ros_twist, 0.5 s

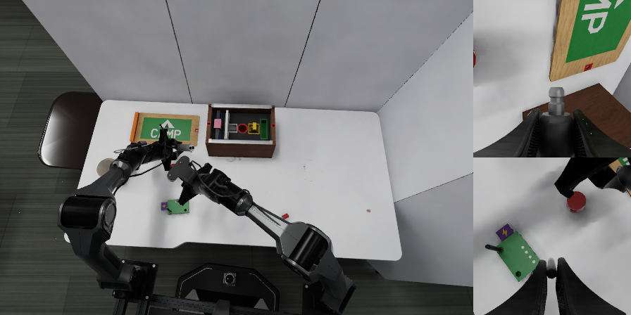R 286 155 178, 25 50 -83, 87 -50 -4, 7. L 442 223 93, 51 -38 -77, 86 14 50, 25. Camera 52 -18 996, 37 3 -93, 7 -100 0

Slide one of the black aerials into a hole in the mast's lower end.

right_twist: {linear: {x: 0.084, y: -0.033, z: 0.055}, angular: {x: 0.24, y: -0.06, z: -0.31}}
right_gripper: {position: 0.000}
left_twist: {linear: {x: -0.094, y: -0.051, z: -0.023}, angular: {x: -0.64, y: 0.22, z: -0.05}}
left_gripper: {position: 0.000}
